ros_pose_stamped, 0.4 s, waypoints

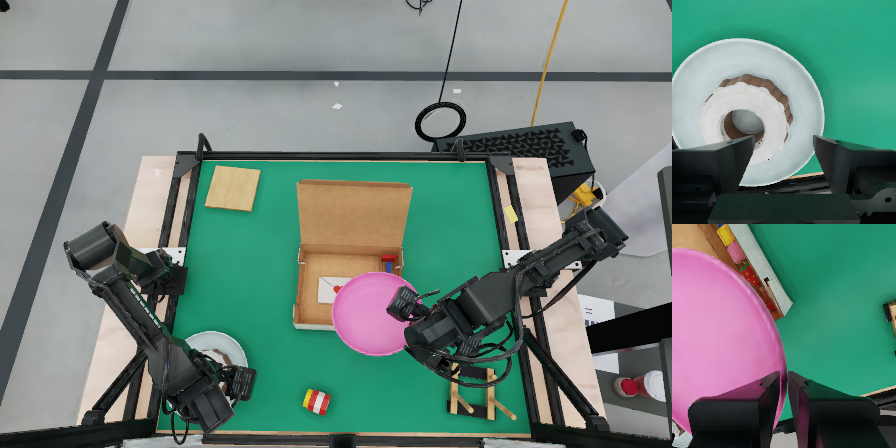R -157 -154 177, -1 25 -97, -53 -82 -20, 5. L -246 274 80, 0 0 -100, -18 -98 0, 59. Camera -284 9 1012, 40 1 -91, 1 -100 -1
right_pose: {position: {x: -0.1569, y: -0.1544, z: 0.1774}, orientation: {x: -0.954, y: 0.274, z: 0.040, w: 0.118}}
right_gripper: {position: 0.0054}
left_pose: {position: {x: -0.2460, y: 0.2743, z: 0.0804}, orientation: {x: -0.996, y: 0.088, z: 0.000, w: 0.000}}
left_gripper: {position: 0.0585}

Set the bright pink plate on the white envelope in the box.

right_pose: {position: {x: -0.0804, y: -0.0862, z: 0.1345}, orientation: {x: -0.967, y: 0.145, z: -0.031, w: 0.209}}
right_gripper: {position: 0.0000}
left_pose: {position: {x: -0.2458, y: 0.2745, z: 0.0805}, orientation: {x: -0.996, y: 0.088, z: 0.000, w: 0.000}}
left_gripper: {position: 0.0575}
